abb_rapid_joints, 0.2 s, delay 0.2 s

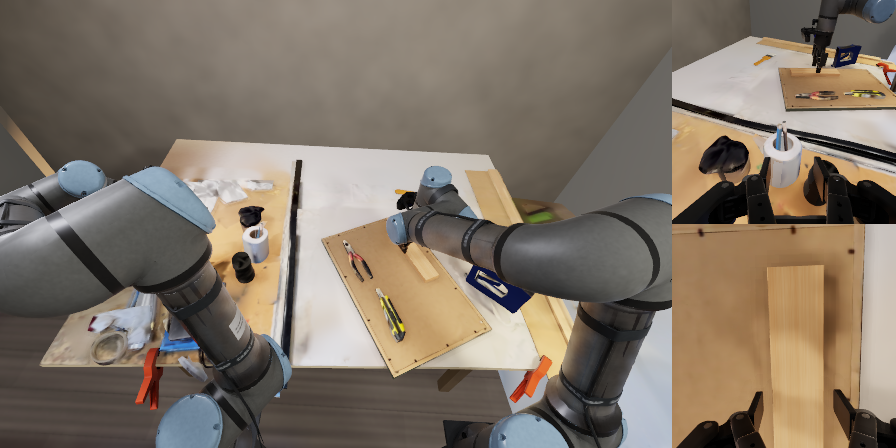R joints -66 -114 -106 -51 90 -3, 579 -196 50, 0 0 -100, 45 -89 0, 69. L joints -38 -106 -96 -110 46 -224, 516 445 229, 25 -80 -54, -94 -34 8, 46. Camera -86 56 899, 66 1 -75, 5 -100 3
T_ROB_R: MoveAbsJ [-66.5,-113.5,-105.6,-51.0,90.1,-3.3], vmax, fine, tool0;
T_ROB_R: g_MoveTo 69.4;
T_ROB_L: MoveAbsJ [-38.2,-105.6,-95.7,-109.6,46.3,-223.8], vmax, fine, tool0;
T_ROB_L: g_MoveTo 45.8;

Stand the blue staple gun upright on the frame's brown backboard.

T_ROB_R: MoveAbsJ [-66.5,-112.2,-104.8,-53.0,90.1,-3.3], vmax, fine, tool0;
T_ROB_L: g_MoveTo 45.5;
